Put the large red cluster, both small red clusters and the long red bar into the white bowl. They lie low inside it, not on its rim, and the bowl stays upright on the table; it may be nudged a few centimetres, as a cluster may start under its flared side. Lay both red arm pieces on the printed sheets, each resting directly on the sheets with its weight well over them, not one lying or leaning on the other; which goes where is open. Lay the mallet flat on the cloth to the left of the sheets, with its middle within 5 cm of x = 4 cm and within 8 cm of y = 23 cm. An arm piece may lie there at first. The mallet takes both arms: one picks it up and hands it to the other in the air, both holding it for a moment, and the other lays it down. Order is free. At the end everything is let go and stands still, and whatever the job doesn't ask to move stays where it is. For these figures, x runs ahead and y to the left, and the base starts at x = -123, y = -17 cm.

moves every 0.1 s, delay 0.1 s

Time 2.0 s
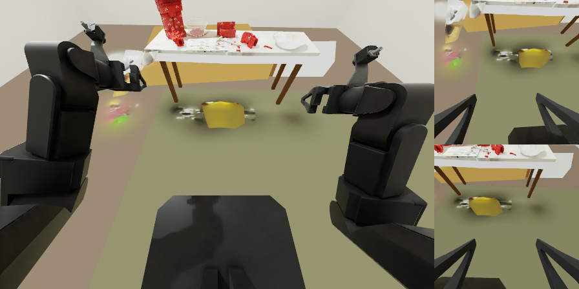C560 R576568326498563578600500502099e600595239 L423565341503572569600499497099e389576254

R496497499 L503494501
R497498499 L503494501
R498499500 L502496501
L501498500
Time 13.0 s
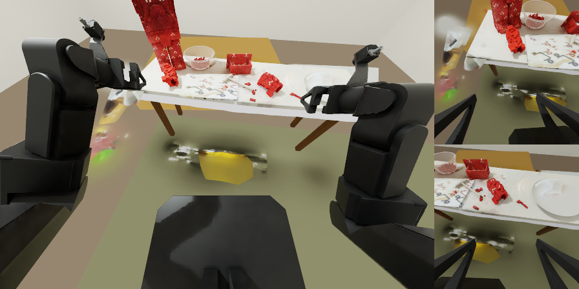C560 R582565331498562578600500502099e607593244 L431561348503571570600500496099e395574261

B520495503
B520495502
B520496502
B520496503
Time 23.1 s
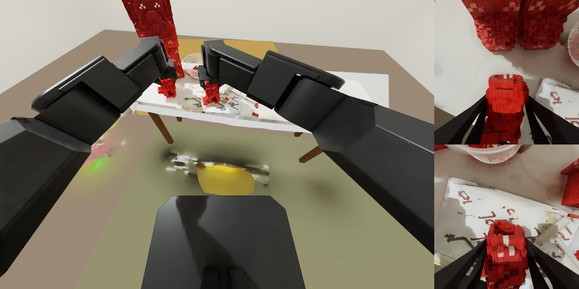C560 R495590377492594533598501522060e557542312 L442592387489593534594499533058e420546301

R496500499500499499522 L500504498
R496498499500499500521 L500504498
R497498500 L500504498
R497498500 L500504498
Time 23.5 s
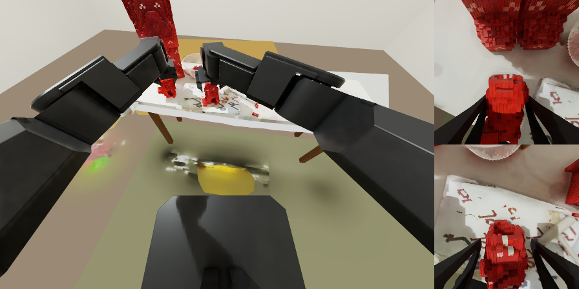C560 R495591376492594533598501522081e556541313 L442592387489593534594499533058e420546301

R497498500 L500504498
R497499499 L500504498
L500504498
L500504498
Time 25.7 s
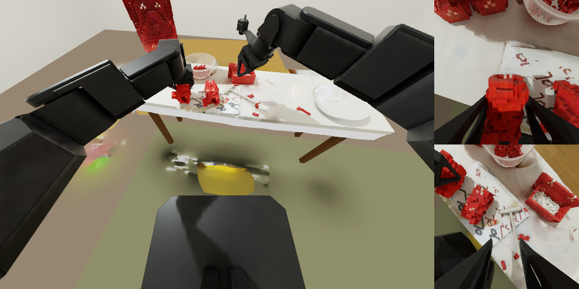C560 R529569369466588535573501569043e604530302 L464590375494594533598500518058e420544302

R536534491503489502500 L504497502
R525540497501494501500 L503496502
R515534500500497500500 L503495501
R512527500499499499500 L504495501
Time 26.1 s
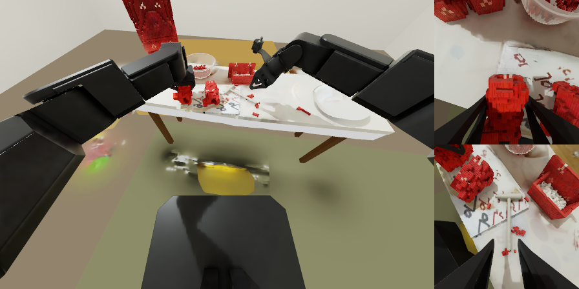C560 R539581366456584532559500581038e614535294 L465591375494594534598500518058e420543303

R509513501 L503495501500501500520e500487504
R508506500 L503495501500501500520e500487504
R506503499 L501495501500502502519
R505503499 L501487507503501500500
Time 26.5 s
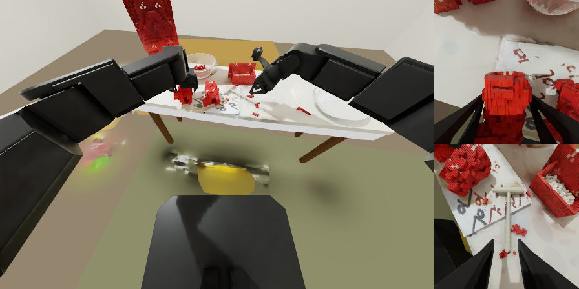C560 R540585366456584531558500581038e614536294 L465593374494595532599500517075e420542303

R505503499 L501488505
R505503499 L501491504
R505503499 L501491504
R505501499 L501491504
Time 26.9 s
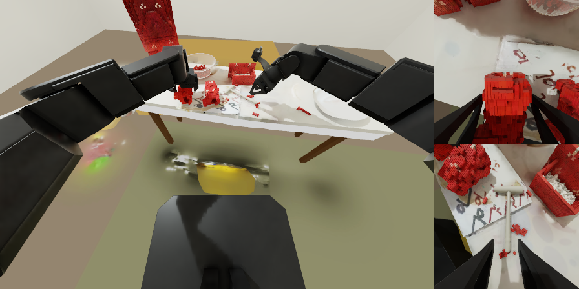C560 R540585366456584531558500581038e614537294 L465593374494594532599500516077e420542303

R504500500 L500493503
R502499500 L500497501
hold
hold
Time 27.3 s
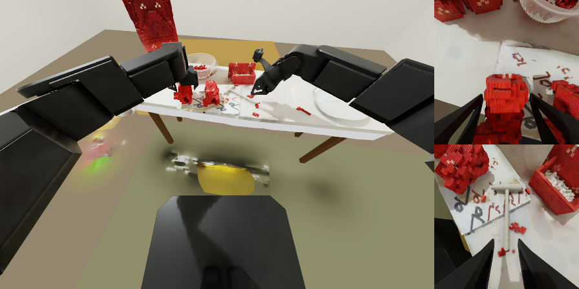C560 R541586366457585532559500581038e615537294 L465591375495594534599500516077e420541303

R501506500
R502512500
R502518498500500500494
R504520499499500499494
R503519499
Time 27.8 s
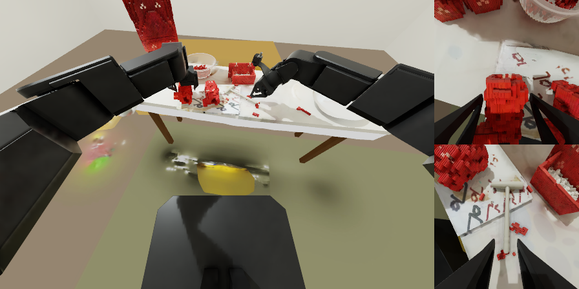C560 R541590365456584532558499581034e615538293 L465591375495594534599500516077e420541303

R502516501
R499512501
R498509500
R498506501
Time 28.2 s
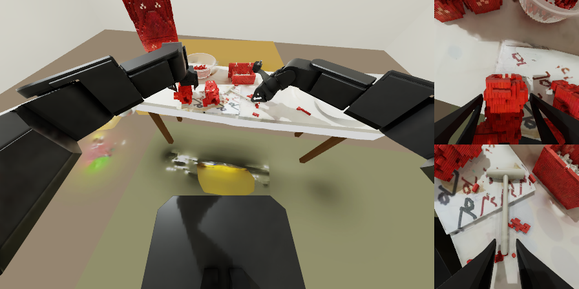C560 R543595366457585532559499581033e614540293 L465591375495594534599500516077e420540303

R496504500
R496503500
R495502500
R495502500
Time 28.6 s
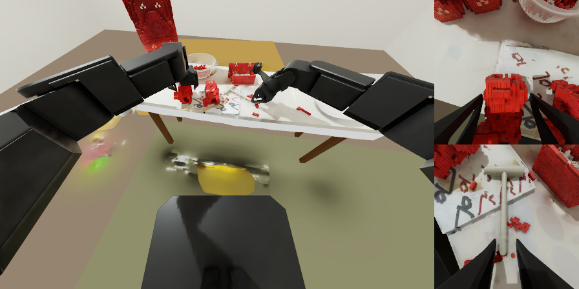C560 R544596366458585532559499581033e614541293 L466591375495594534599500516077e420540303

R495502500
R495502500500500501467
R495501500500500501467
R495500499500499500482
R497499500500499500489
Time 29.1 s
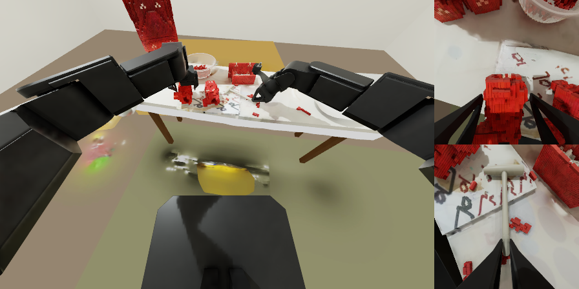C560 R543597366457584532559499581012e614541293 L466591375495594534599500516077e420540303

R498499500500500500489
R500499500500500500489
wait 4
R500490500 L500491500
R500482500 L500483500
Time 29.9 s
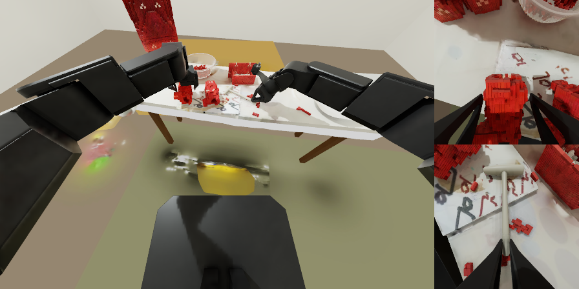C560 R543597365457585531558499581012e614541293 L466591375495594534599500516077e420540304

R504468497500497499490 L503465500501501499500
R507455495500494498490 L504455498501502499500
R514450494500487493490 L518454491502503498500e499464506
R520453494499482489490 L531459484502503498500e507465508
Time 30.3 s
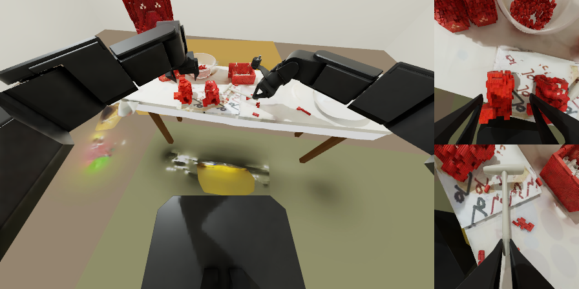C560 R543588362459588524551501586012e614536294 L469577374498594534599496515077e420533305

R521456494498482489490 L547472477504508497490
R523461495498484489490 L558484473504512492490
R519467496498487491490 L568496468502514491486
R516471497499490493490 L567502466501512491493e525512508
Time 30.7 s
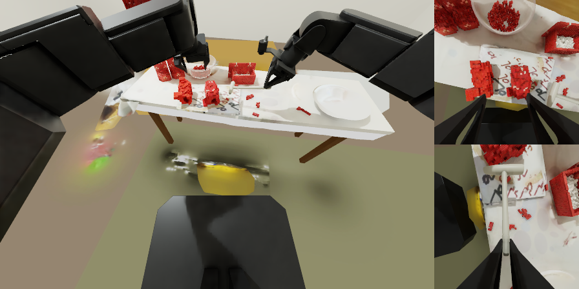C560 R549572356468594509524499597012e615524295 L485564367507592540599489507065e423525307

R512480498499493495490 L564513465499510492490e528516508
R507485499500495497490e497471502 L560513466500509494494
R504491501e496472501 L550515471499508494493
R506492503 L543513474499507495500
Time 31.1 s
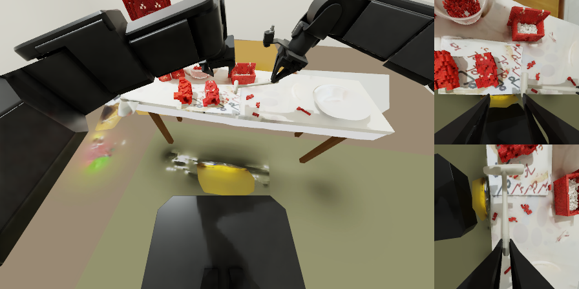C560 R552566355473596504513500599011e614516296 L508563357521589541598480494053e433528310

R504496502 L527511482498504496500
R503498501 L521510487498503497500
R503498501e499488499 L511511492
R503498501e499488499 L506512493
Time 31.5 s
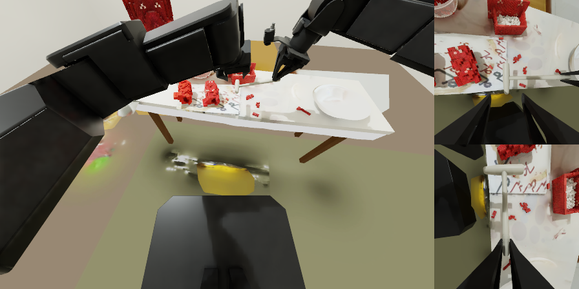C560 R552566355474596504513499599011e613512296 L518563352527587541596476489050e439531312

R505495502 L503511495
R500496501 L503511495
L503511495
L503511496
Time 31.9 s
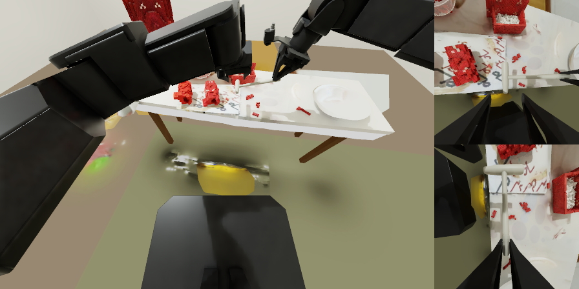C560 R552565355475597505513499599011e613510296 L518563351527587540596475489050e439531312

L503508496
R502498501 L502503498
R502499500
R502500500
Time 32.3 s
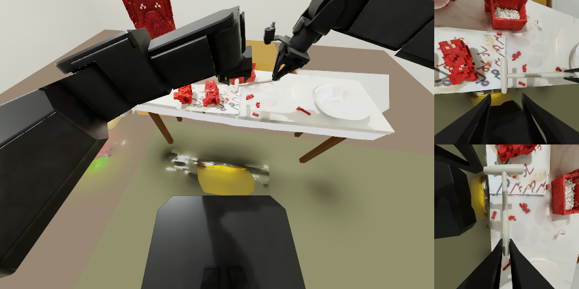C560 R552565355474596505513498599011e613509296 L519566350528588539596475489050e440533311

hold
hold
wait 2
L501507501500500499500
L502513502501500498500
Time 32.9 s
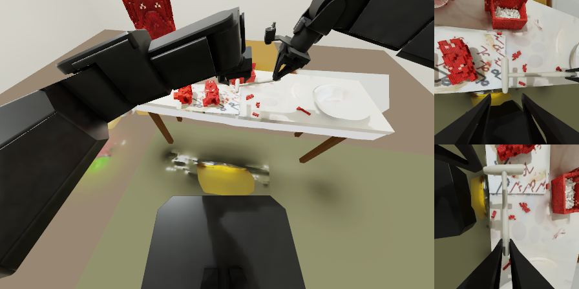C560 R552565355474596505513499599011e613509296 L519566351528588539596474489050e440535311

L504522504
L505525507
L505519509
L501515509
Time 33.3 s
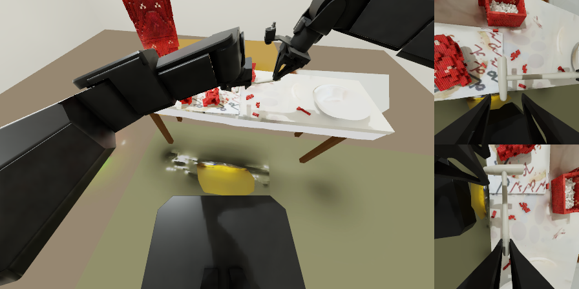C560 R552565355474596505513499599011e613509296 L522573351530587540595473487050e441541310

L499507507
L498503505
L498500504
L498500504
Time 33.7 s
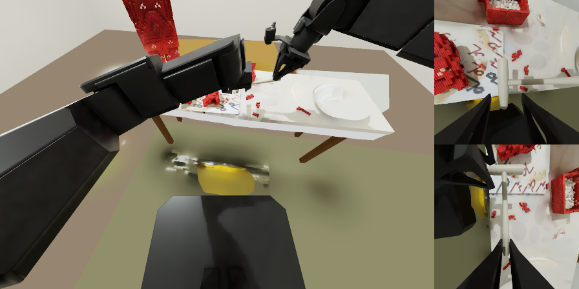C560 R552565355474596505513499599011e613509296 L522576352530587539595473488050e442543310

L498500504500499500460
L498500503500499500460
L498500502500499500464
L499500501500500500484
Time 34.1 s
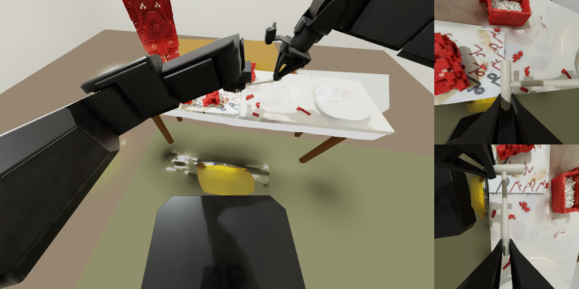C560 R553565355474596505514498599011e613509296 L522576353530587540595473489015e442543310

L499500500500500500486
L499500500500500500486
L499500500500500500486
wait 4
R500500500500500500535 L500500500
R500499500500500499535
R502492500500500499529 L496494501
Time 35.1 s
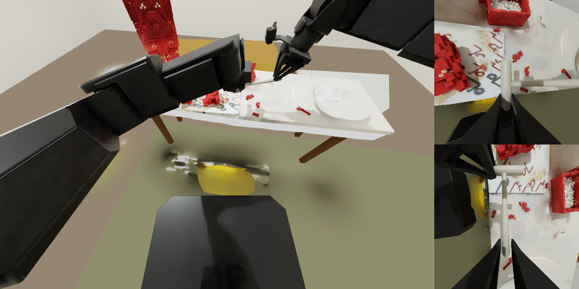C560 R553565355474596505514498599027e613509296 L522576353530587540595473488014e442543310

R504485500500500500509e499482498 L492488502500500501490
R504480499e500477496 L474487508501500502490
R506480499 L453487515503499504490
R502498495500505501500 L433486520503498505490
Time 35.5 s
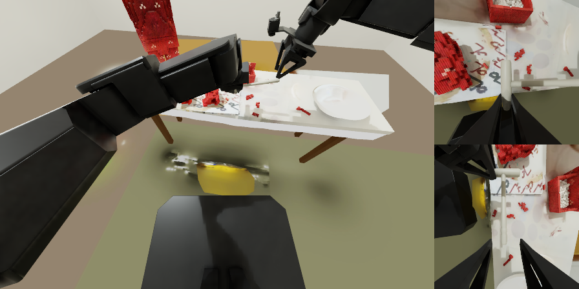C560 R553559355474596505514498599045e613504295 L517577353529588537596474488014e438543309

R499513493501510503500 L430485521503499504490
R492534485501512504496 L429485520503499504490
R484551479500514506500 L430485519503498504490
R480558474499513507494 L430484519504498504490
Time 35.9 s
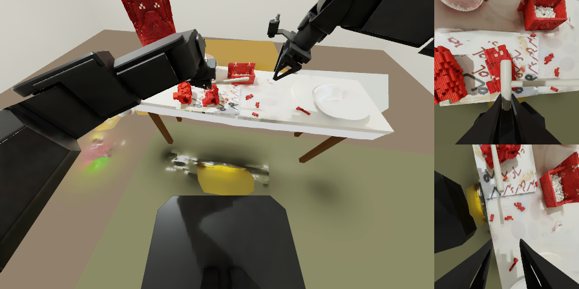C560 R551565355470594514532496595043e617507293 L490577359524590538597480488014e418539302

R479554475500512507500 L430483520504499504490
R484542480500511505500 L428484522503498504490
R487535481499508505500 L425485524502496504490e466486477
R493524488500504503500 L424485524502495504490e470487477
